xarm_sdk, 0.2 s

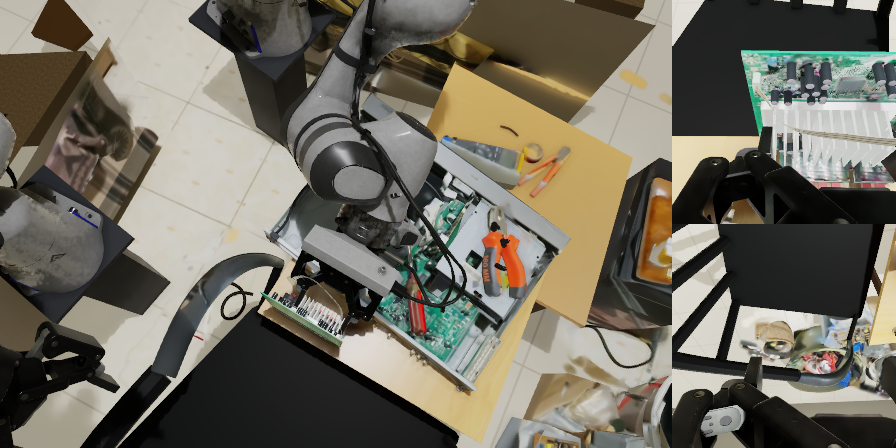R 351 -365 387, 48 -1 -88, 0 100 -2, 89. L 447 -113 90, 10 -75 -65, -99 -13 1, 77. Camera 526 -175 959, -17 22 -96, 79 61 0
right.set_servo_cartesian([350.9, -365.1, 386.9, -178.8, 28.6, -179.2])
right.set_gripper_position(850)
left.set_servo_cartesian([446.5, -112.8, 89.7, 179.5, -49.3, -81.9])
left.set_gripper_position(740)

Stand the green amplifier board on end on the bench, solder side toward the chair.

right.set_servo_cartesian([351.2, -365.1, 387.1, -178.8, 28.6, -179.2])
right.set_gripper_position(845)
left.set_servo_cartesian([448.0, -113.0, 82.5, 179.7, -49.3, -82.3])
left.set_gripper_position(352)
